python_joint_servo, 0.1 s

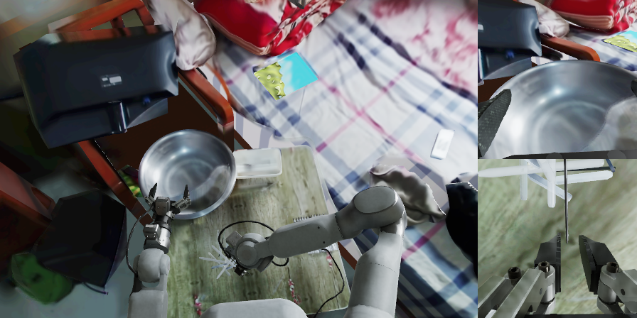R joints 15 64 -88 113 133 -33 57, 272 -19 63, 0 1 -100, 71 -71 -1, 19. L joints 77 -78 -30 -114 -12 22 4, 540 215 228, 95 -13 -28, -13 -99 3, 100. Camera 75 16 1336, 44 -3 -90, -6 -100 0
right.servo_j([0.268, 1.125, -1.544, 1.964, 2.325, -0.577, 0.995])
right.gripper.move(0.019)
left.servo_j([1.348, -1.363, -0.526, -1.996, -0.217, 0.385, 0.062])
left.gripper.move(0.100)

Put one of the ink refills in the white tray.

right.servo_j([0.303, 1.154, -1.595, 1.951, 2.318, -0.549, 0.955])
